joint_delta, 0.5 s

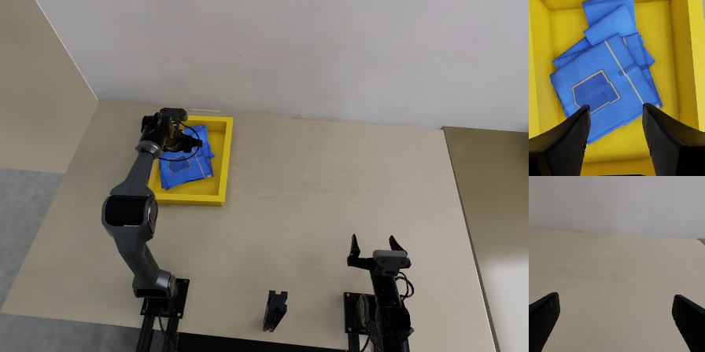R joints 6 1 1 1 20 -1, 176 -288 171, 96 5 -28, 5 -100 1, 100. L joints 3 102 -85 -2 56 6, 431 316 176, 38 0 -93, 3 -100 1, 45. Camera -139 12 1032, 50 3 -87, 9 -100 2

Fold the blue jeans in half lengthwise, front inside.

L450683324534560366487
